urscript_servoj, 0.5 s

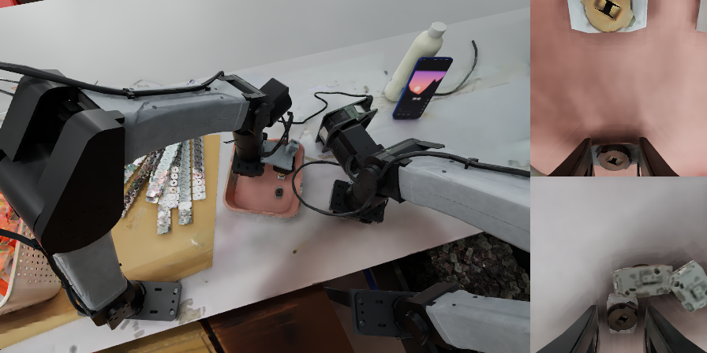R joints 28 89 44 -46 0 41, 203 -173 15, 0 0 -100, -24 -97 0, 30. L joints -37 119 83 -55 0 57, 303 49 18, -1 1 -100, -100 7 1, 29. Camera 56 -4 554, 39 4 -92, 5 -100 -2
servoj([0.4842, 1.5464, 0.7645, -0.7942, 0.0035, 0.7197]) # right
rq_move(178) # right
servoj([-0.6496, 2.0809, 1.4571, -0.9633, -0.0048, 0.9929]) # left
rq_move(179) # left

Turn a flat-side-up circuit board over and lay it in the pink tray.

servoj([0.4842, 1.5497, 0.7645, -0.7935, 0.0037, 0.7197]) # right
rq_move(217) # right
rq_move(152) # left
